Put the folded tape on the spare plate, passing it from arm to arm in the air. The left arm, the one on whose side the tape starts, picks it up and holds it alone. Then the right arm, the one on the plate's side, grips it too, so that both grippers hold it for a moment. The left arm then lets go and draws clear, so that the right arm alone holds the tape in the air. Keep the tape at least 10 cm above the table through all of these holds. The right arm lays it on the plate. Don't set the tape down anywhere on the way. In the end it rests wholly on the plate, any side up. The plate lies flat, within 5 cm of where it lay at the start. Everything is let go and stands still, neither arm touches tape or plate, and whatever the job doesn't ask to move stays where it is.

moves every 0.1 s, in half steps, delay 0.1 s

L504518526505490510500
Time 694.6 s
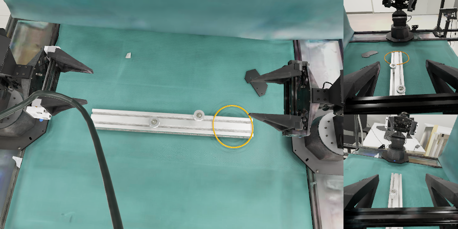C570 R544616304400503508507481598066 L461618311599507492493498400066

L506534552510482519500
L512558589513470533500
L514574613514462543500
L517580625514462549500
L517580625510464549500
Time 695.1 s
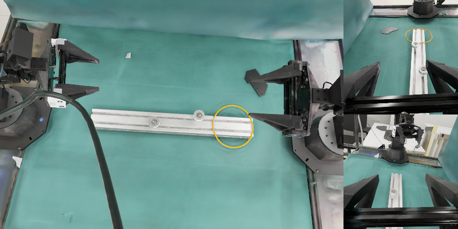C570 R544616304400503508507481598066 L462632329593533515514506401066

L516584623506468552500
L516584623504472552500
L516584619499478556500
L516586617495482559500
L513586609487488561500
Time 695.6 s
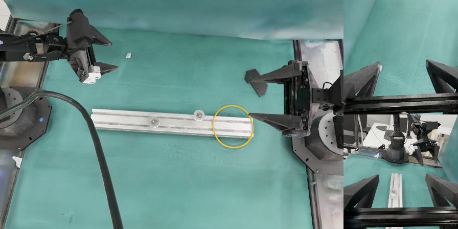C570 R544616304400503508507481598066 L465654355565569532528517405066

L513586601483494564500
L509580588477502562500
L508574574473506562500
L507560556473510555500
L506552542474512548500
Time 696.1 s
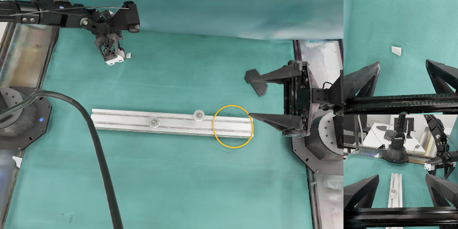C570 R544616304400503508507481598066 L466675373523596515518511402066

L506534528479514538500
L506522518480512530500
L505506512487510517500
L505498510493506511500
L505488510
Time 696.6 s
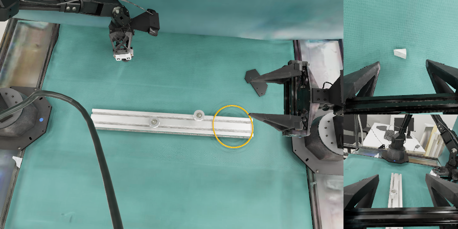C570 R544616304400503508507481598066 L466684375500600499508499400066

L505484510
L507480507
L507480507
L507480507
L507480507
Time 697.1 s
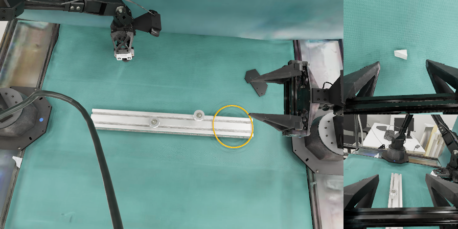C570 R544616304400503508507481598066 L466684376498600499507499400066

L504484506
L502486504
L500490502
L502494500
hold
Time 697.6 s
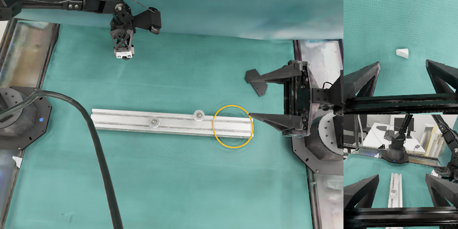C570 R544616304400503508507481598066 L467682376500600500507500400066

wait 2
L502506502500498498492
L502510502500498498492
L502516502500498498495
L500522502
L500528498
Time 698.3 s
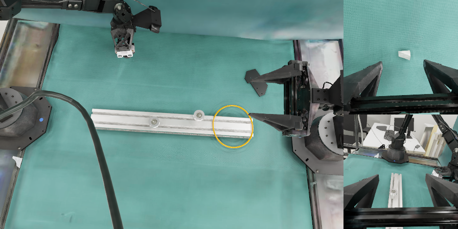C570 R544616304400503508507481598066 L468682377502600501508501400059

L496532496
L494534495498498504480
L494534495498498502480
L493536493496498504488
L491532493496498504500
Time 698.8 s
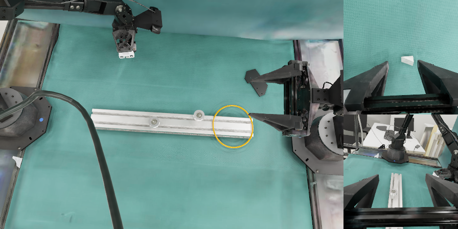C570 R544616304400503508507481598066 L469685378503600502508502400040

L491526491496498504500
L491524491496498504500
L489522491496498504500
L489522489495498506500
L489522489495498506500
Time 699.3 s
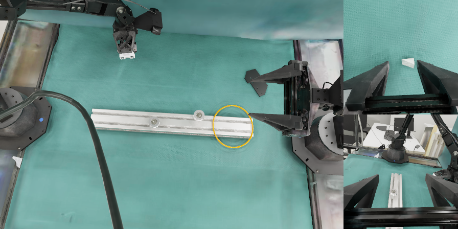C570 R544616304400503508507481598066 L469686378503600502508502400039

L491518491496498504500
L494512495
L496510496
L498510496498500502500
L498508498
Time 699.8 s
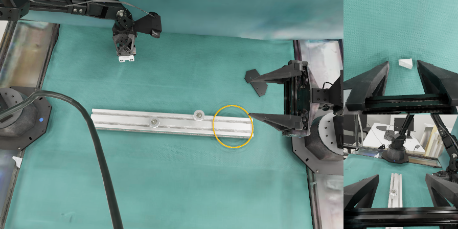C570 R544616304400503508507481598066 L467689377501600500509500400039

L498508496
L498506498498502502500
L498508498
L498508498498502502500
L500500500500500500500
hold
L500498500
L500496500
L498496500
L500494500
L500494500
L500494500500500500461
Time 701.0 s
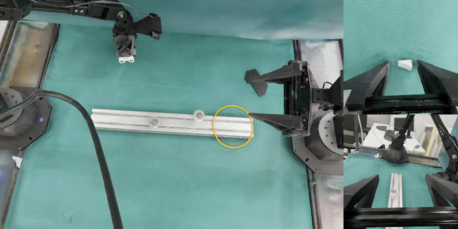C570 R544616304400503508507481598066 L467690377501600500509500400039

L500494500500500500461
L500494502500500500476
L504492502502502498483
L502494502502500498483
L502494504502500498483
L502482502
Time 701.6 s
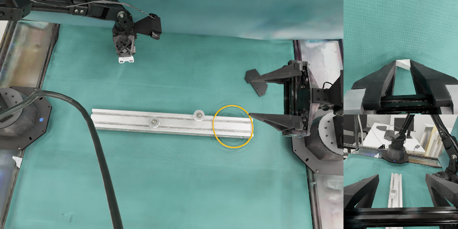C570 R544616304400503508507481598066 L467690377500600499509499400018

L502472500
L505442494507510491490
L513416487514520481490
L527398460522534472490
L541392434527546466490
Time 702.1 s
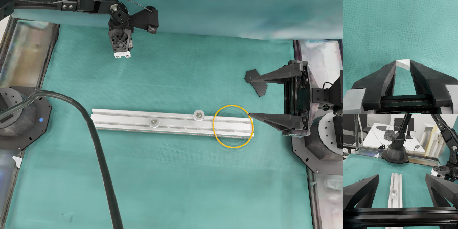C570 R544616304400503508507481598066 L468678376508600505503504400018

L552400409527554466490
L556412401527556466490
L556426399525556466490
L558432399527554466490
R490508503498500500500 L558440399527552464490
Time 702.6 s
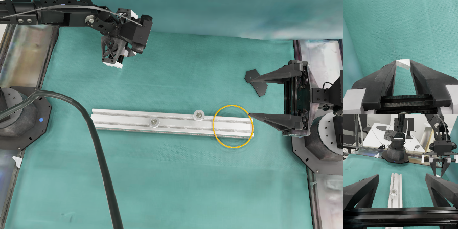C570 R544616304400503508507481598066 L480655355542589516466532412018

R480516502496500500500 L557446397527552464490
R464532505494502501494 L558452401527552460490
R456544506492502499494 L556456403527550460490
R450548506490500499493 L552460407527546458490
R448548504490500499500 L552462409528544455490
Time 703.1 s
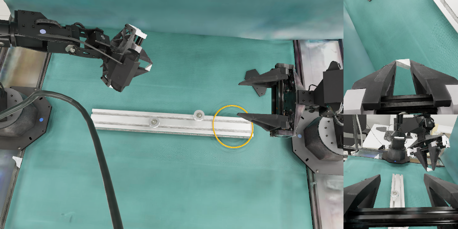C570 R537621304400502508508486599060 L492643334572568512451563439018

R448544506490500501495 L549466412528540451490
R446538507490502503500 L547468416528538449490
R444528507490502503495 L544470422529534445490
R441524509490502505500 L542478424531530445490
R442516507490500505495 L536490433526524450490
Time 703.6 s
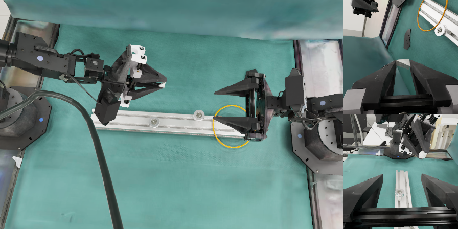C570 R527631305400504508508493599053 L501634319593536502467589468018

R446512507490500505500 L531494443524518454490
R455502508492502505495 L524498456519514462490
R462496507494502504500 L521500462515510469490
R474492506496502504495 L514506471510508479490
R482488506 L510510477507506485490
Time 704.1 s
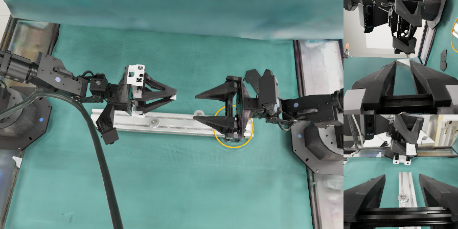C570 R516635306400504508508499600046 L507628309600502494497599488018

R490488503 L505516486503504494490
R494488503 L503518490
R498488502 L503518490
R498488502 L503522490
R498488502 L503520492
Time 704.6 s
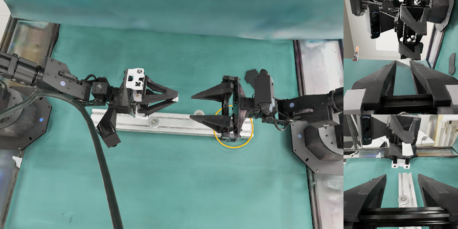C570 R515635306400504508508499600044 L507628308600498493501599490018

R498486502 L501518492
R500490502 L501512494
R500492502 L500510496
R500492502 L500508500
R500492502
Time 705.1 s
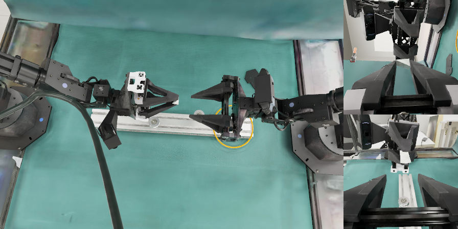C570 R515634306400502509509500600044 L508630307600500492499600490018

hold
hold
hold
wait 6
R488494503
R477484508
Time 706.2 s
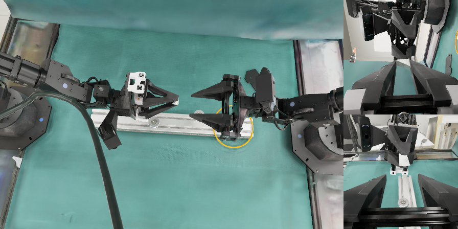C570 R514633306400502509509500600044 L508631307600500492499599490018

R469484509
R465490509
R466496505
R470502503
R480504502
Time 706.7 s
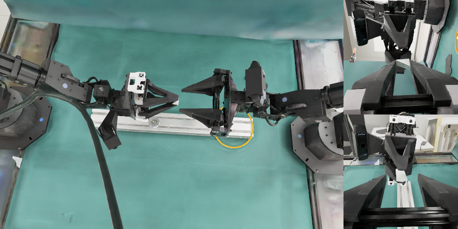C570 R508630308400501509509500600044 L508631307600500492499599490018

R484504501500500496500
R490504501500500496494
R496504498500500498494
R498506498
R498506500
